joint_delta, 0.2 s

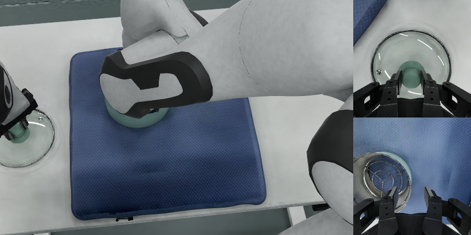R joints 12 -7 22 -147 7 144 70, 381 3 173, 4 6 -100, -100 -6 -4, 42. L joints -1 6 8 -154 -2 160 103, 405 303 61, -1 0 -100, -64 77 0, 29. Camera -121 7 984, 48 -6 -87, -13 -99 0

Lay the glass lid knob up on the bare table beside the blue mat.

R499516504506489510512501 L502516497503489514510471
